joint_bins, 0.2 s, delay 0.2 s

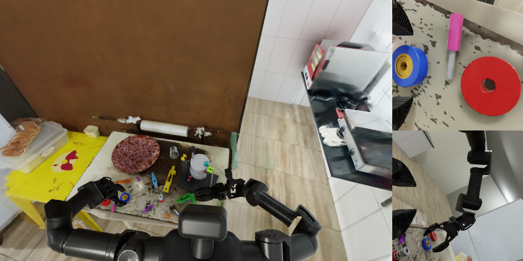R joints -38 -56 57 -114 -73 16 50, 309 21 232, -21 98 -1, 88 18 -45, 32. L joints 53 96 23 -88 -144 -7 48, 368 489 19, 13 -32 -94, 92 40 -1, 85. Camera -121 26 1207, 68 1 -73, 4 -100 2

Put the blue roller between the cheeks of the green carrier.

128 128 128 128 128 128 128 78 128 128 128 127 127 126 127 109
